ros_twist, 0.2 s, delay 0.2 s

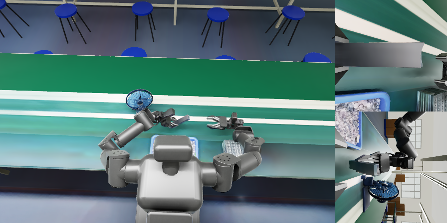R 418 -260 144, 5 100 0, 100 -5 0, 52. L 426 -30 88, 11 -72 -68, -99 -13 -2, 33. Camera -159 9 1306, 49 2 -87, 4 -100 1

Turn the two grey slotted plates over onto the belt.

right_twist: {linear: {x: 0.000, y: 0.000, z: 0.000}, angular: {x: 0.00, y: 0.00, z: 0.00}}
right_gripper: {position: 0.052}
left_twist: {linear: {x: 0.000, y: 0.025, z: -0.027}, angular: {x: 0.69, y: 0.08, z: -0.07}}
left_gripper: {position: 0.000}
